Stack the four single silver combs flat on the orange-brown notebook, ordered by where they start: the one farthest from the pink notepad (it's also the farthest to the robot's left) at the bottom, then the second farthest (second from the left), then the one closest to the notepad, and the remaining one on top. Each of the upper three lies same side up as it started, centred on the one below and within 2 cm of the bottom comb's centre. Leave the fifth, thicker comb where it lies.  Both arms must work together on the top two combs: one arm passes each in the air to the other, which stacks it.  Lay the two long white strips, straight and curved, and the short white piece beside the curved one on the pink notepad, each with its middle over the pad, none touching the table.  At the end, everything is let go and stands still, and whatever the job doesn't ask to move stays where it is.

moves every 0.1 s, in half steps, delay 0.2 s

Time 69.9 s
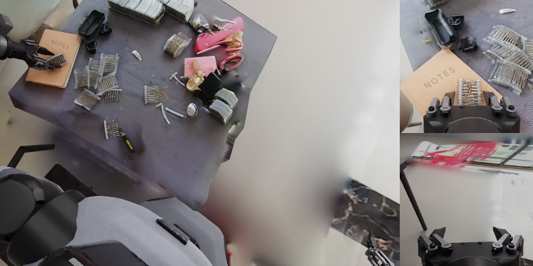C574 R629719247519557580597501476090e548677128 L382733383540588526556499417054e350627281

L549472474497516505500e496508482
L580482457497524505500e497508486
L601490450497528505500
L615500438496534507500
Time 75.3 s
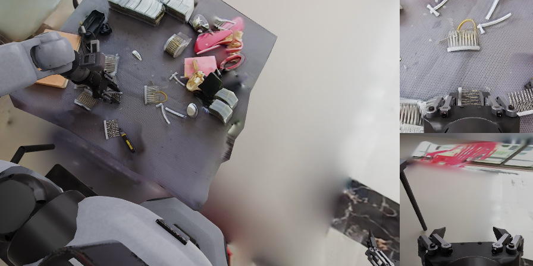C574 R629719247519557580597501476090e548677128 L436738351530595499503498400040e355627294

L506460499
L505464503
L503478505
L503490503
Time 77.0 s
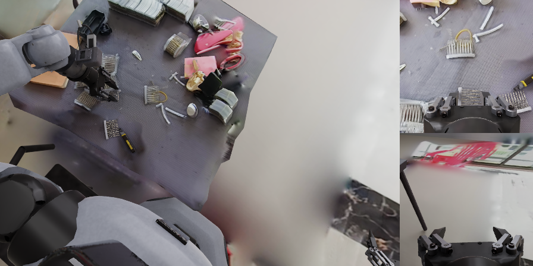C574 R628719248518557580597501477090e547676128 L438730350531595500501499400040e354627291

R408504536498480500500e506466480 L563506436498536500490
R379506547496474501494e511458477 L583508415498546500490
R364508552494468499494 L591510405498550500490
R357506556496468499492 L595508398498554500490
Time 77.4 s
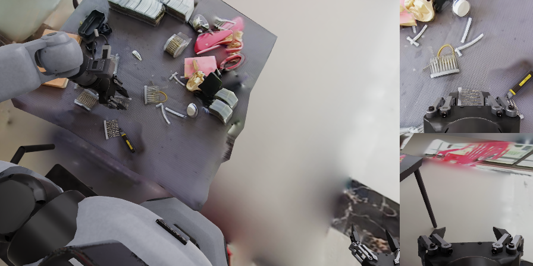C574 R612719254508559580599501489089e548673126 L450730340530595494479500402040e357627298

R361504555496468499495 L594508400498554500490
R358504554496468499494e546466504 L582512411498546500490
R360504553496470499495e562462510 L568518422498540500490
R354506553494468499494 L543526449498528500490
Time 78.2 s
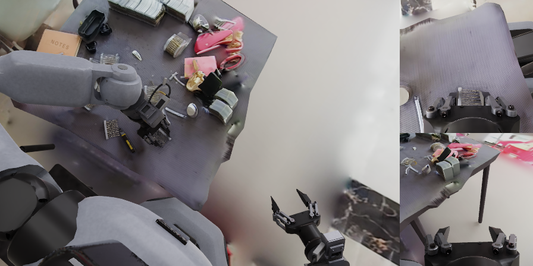C574 R555722276476565572595500532074e567666134 L477737313523595479434500425040e376628321

R360504549496466499500 L496508501
R357500554500468498494
R358500554499468496500e613472657
R359508547495466495494e616446691
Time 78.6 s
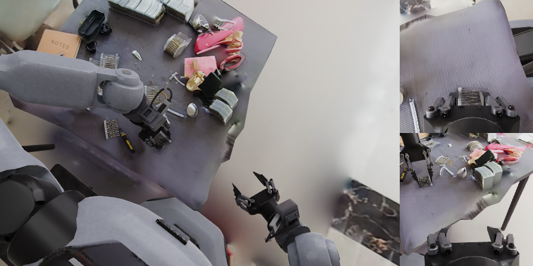C574 R527722287461566564586500552068e581671155 L476739313523595479434499425040e378627323

R354512551494464493500e593450721
R365514548496466491495e561456718
R384512539496470491500e528464691
R430510527499480494500
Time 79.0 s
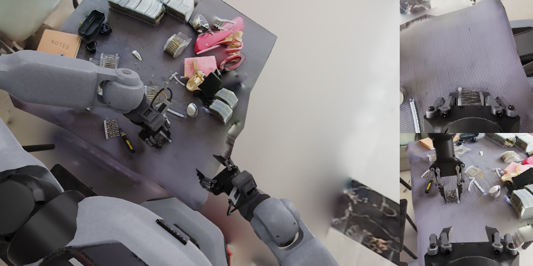C574 R499723297450569553573500569062e596667186 L476740313523595479434499425040e378627323

R461508517499488496500
R483506508
R497502503e503490514
R504504501
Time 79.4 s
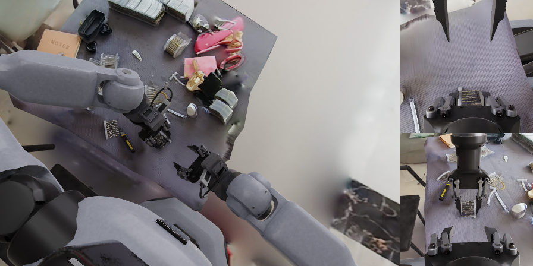C574 R488724301447570547565499576060e598663207 L476740313522595479434499425040e378627323

hold
hold
hold
L500500500500500500518
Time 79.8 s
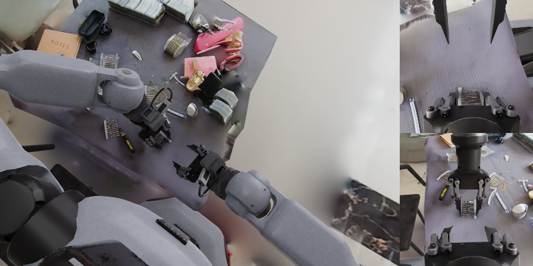C574 R489724301447571547565499576060e598662209 L476740313522595479434499425040e378627323

L500500500500500500518
L500498500500500500514
Re513460520
Re514450525 L495482503498500499500
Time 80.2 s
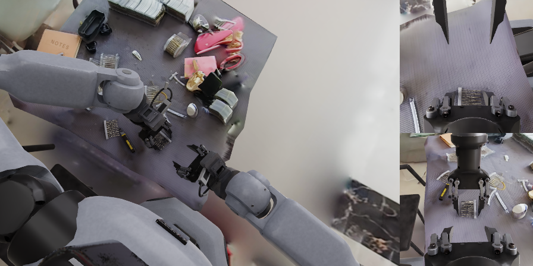C574 R489724301447571547565499576060e598661209 L476740313523595479434499425056e377627323

L489466507
R493508504 L477444526494500491500
R484512512e498482537 L467428534491500486500
R475520518e494480553 L455430554491496486500
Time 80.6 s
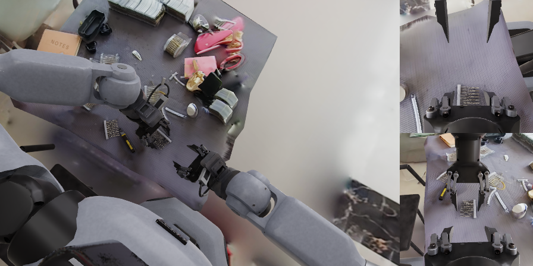C574 R489725302447571547566499576060e599656214 L474733313524594475433498426057e372627318

R477528524 L453432554490498484500
R472530523 L464452547493496487500
R472528523e483496551 L475470535496496493500
R476524520e485484551 L489486515
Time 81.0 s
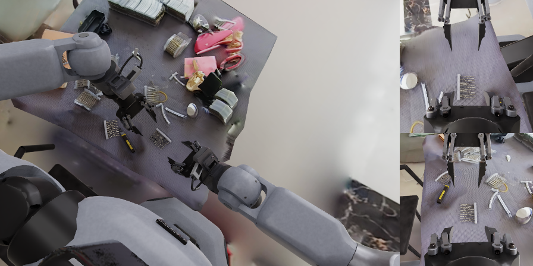C574 R483729306447571547565499576060e597654222 L465720322534588468433499425057e362628306

R484520518 L498496509
R492512510
R497504503e498494509
Re501492504
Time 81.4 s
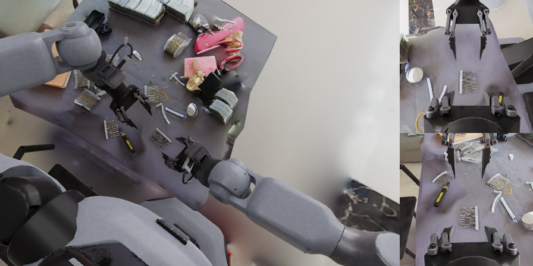C574 R479733310447571547565499576060e595654229 L463719324535588467434499425057e360629303

hold
hold
hold
R493510506
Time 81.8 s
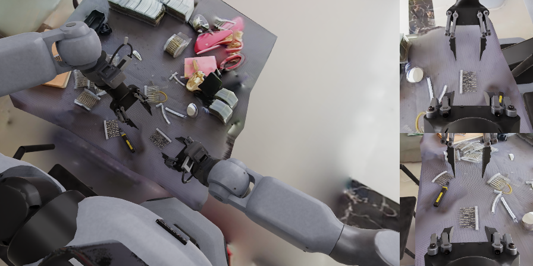C574 R479733309447571547565499576060e594654231 L463719324535588467434499425057e360629303

R487520513500502500500
R481530517
R479534517500504500500e480502536
R487532513e483494535
R494530508
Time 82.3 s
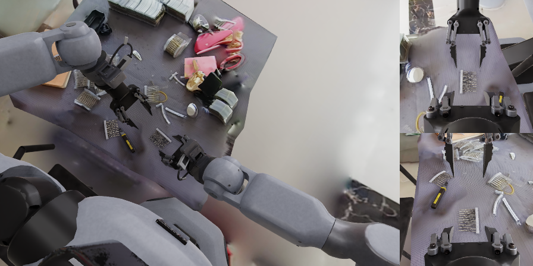C574 R475738313448570548567499574060e592656234 L463719324535588468434499425057e360629303

R499518504
R498508500
R500502500500500500468
R500502500500500500468e499490506
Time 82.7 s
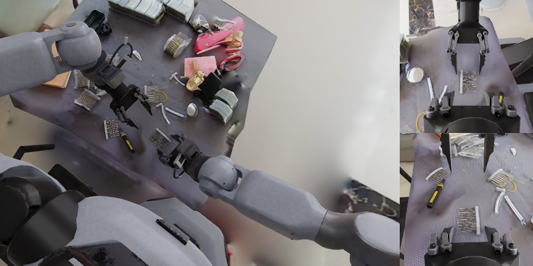C574 R475742314448571548567499574060e590656238 L463719324535588468434499425057e360629303

R500502498500500500478e499488506
R500500500500500500489
R500500500500500500489
R500500498500500500489
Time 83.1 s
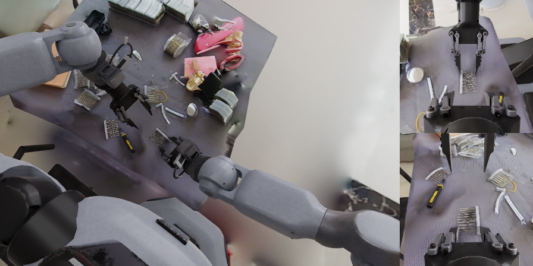C574 R475742314448570548567499574040e590654239 L463719324535588468434499425057e360629303

R500486498
R500470498
R500450502
R499440502
R499444502e508456508
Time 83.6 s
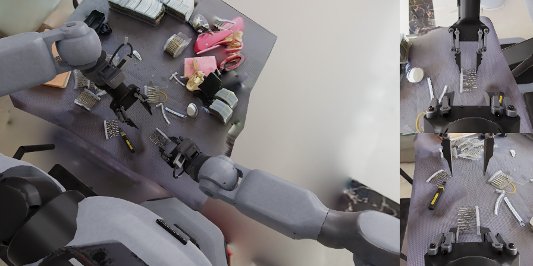C574 R475737313448571548568499574040e590652239 L463719324535588468434499425057e360629303

R498454500e507454511
R500476500
R497492497
R497500497
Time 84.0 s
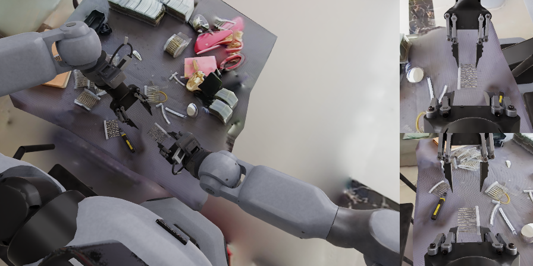C574 R475728314448570549568499574040e592646240 L463719324535588468434499425057e360629303

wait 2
L510506491500502500500
L521514483500504500500
L527524473498506500500
L526530471498506500500
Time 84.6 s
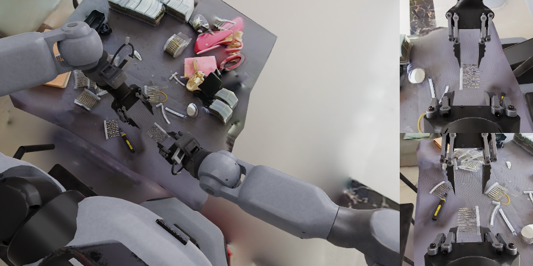C574 R475728314448570549568499574040e592645240 L466719324535588468433500426057e362628305

L519530475
L511528479
L503518487
L498508490
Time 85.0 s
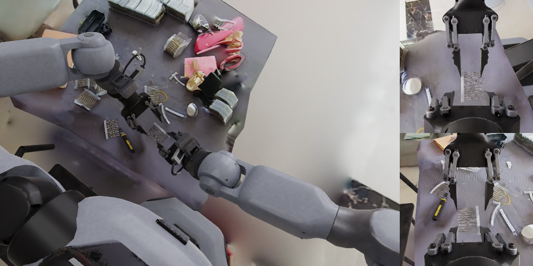C574 R475728314448570549567499574040e592645240 L471725320535588467431500427057e365627310

L499504494500502500471
L499502494500502500471
L499502496500502500480
L500500498500500500489
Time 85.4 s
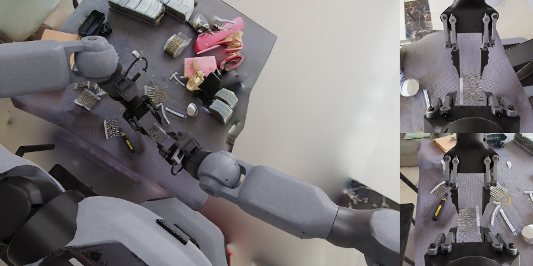C574 R475728314449571549568498574040e592645240 L470726319534588466431499428040e365627310

L500500498500500500489
L500500498500500500489
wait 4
R500498500500500500519
R500498500500500500519
R500498502500500500514
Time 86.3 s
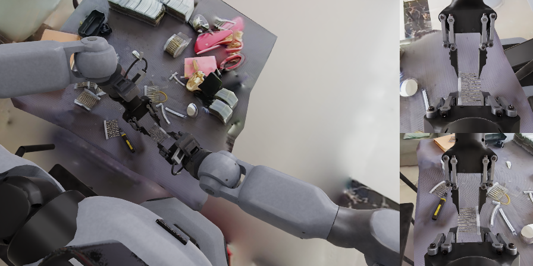C574 R474728313448571548567499574049e591645241 L470726319534588466431499428040e365627310

R503500505e499472513
R516496500e505464503 L487500507500496500490
R532496495 L475500516500490500490
R543494484 L447500537500478500490
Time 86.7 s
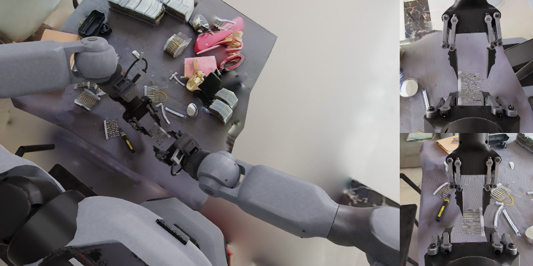C574 R474727313447570548567500574057e592642240 L470726319535588467431500427040e364628308

R548490476 L427500556500468500490
R554490475 L404500574500458502490
R552490476 L393498580500454502490
R545492481 L388496584500450500490
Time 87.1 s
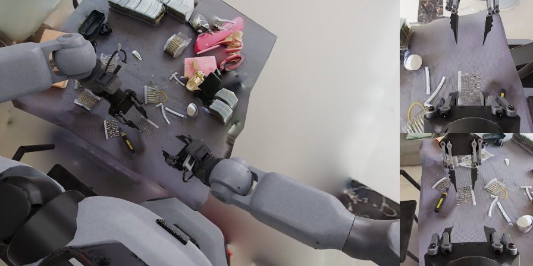C574 R483726308447570548567500574057e597638233 L456726328541588474448499415040e357629296

R534494486 L386496584500450500490
R519496495 L384498585500450500490
R511500502 L384498585502450500490
R507500504 L384498583500450502490
